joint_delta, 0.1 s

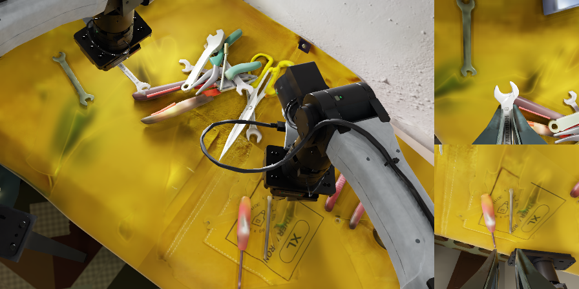R joints 34 94 74 -82 -6 22, 188 -163 128, -22 -3 -97, 21 -98 -1, 20. L joints -25 108 88 -70 -3 -84, 321 170 103, 0 6 -100, 86 -51 -3, 9. Camera 2 -3 845, 30 -5 -95, 30 -94 14

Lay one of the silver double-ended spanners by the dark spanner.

R516614638539528526506 L580377336590464640491
